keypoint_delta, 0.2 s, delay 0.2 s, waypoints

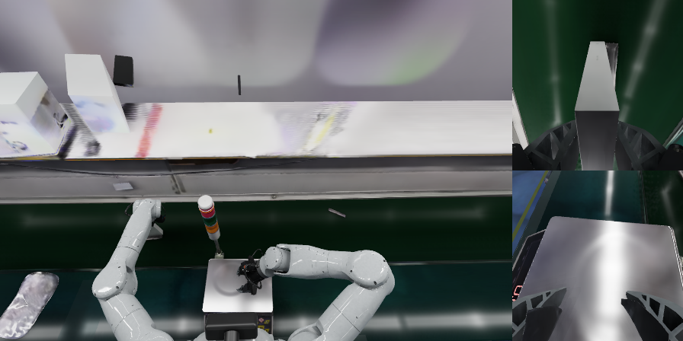R -62 1077 341, -64 76 -6, -9 0 100, 58. L -548 1099 610, -38 91 16, 15 24 -96, 22. Camera 1235, 0 74 67, 100 -1 0

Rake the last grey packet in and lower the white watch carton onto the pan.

R499500500500500504502500495 L504502476497495523505506481
